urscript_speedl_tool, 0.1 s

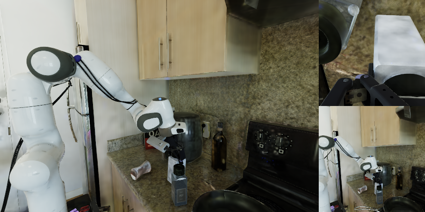R 81 388 720, 24 96 17, -56 -1 83, 69. Camera 530, 0 14 99, 100 2 0

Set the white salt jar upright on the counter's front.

speedl(in_tool([0.120, 0.070, -0.046, 0.02, 0.01, 0.09]), a=5)
rq_move(172)
